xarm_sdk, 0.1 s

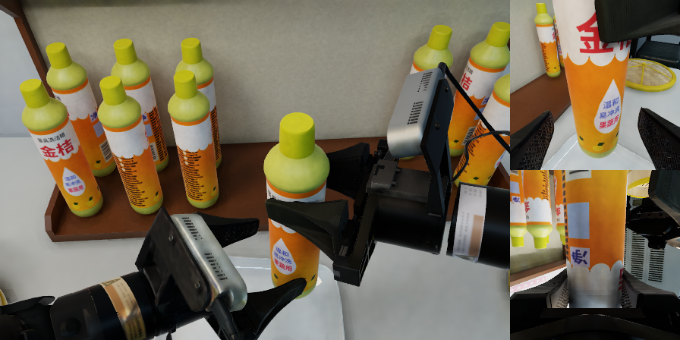R 269 1 265, 42 89 -19, -91 43 0, 45. L 251 22 183, 49 -84 -23, -86 -51 1, 76. Camera 22 32 550, 69 0 -72, -1 -100 -1
right.set_servo_cartesian([268.8, 1.4, 264.7, 178.5, 79.3, -116.6])
right.set_gripper_position(389)
left.set_servo_cartesian([251.4, 22.2, 183.1, 178.7, -76.9, -58.1])
left.set_gripper_position(652)

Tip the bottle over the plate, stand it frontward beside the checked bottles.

right.set_servo_cartesian([267.9, 4.7, 265.5, 232.3, 72.2, -62.4])
right.set_gripper_position(2)
left.set_servo_cartesian([243.9, 67.5, 187.0, 178.9, -76.9, -52.4])
left.set_gripper_position(665)
